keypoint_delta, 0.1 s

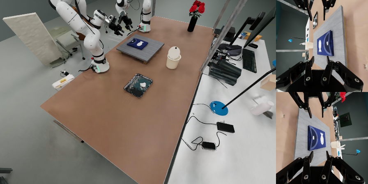R -196 648 1353, 82 54 -19, 47 -82 -33, 53. L -100 660 1499, 50 53 -68, -46 83 31, 53. Camera 862, -1 81 59, 100 2 0

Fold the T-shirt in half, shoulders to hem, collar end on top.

R499469462481514523491534522 L538455520464520511479535500
